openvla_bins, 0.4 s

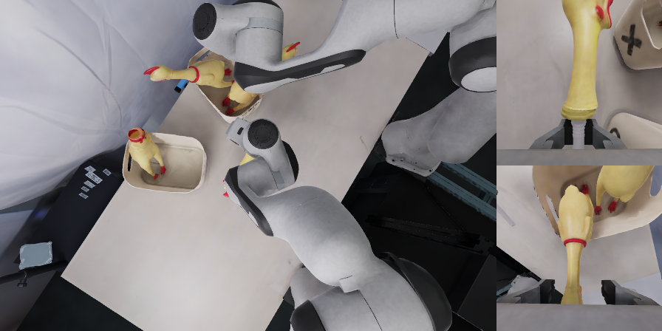R 40 -301 847, 45 -6 89, -39 -91 14, 57. L 26 -59 957, -2 4 100, -87 -49 0, 11. Camera 1092, 1 -9 -100

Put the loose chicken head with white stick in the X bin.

131 126 110 111 74 132 184 97 118 95 137 130 130 0
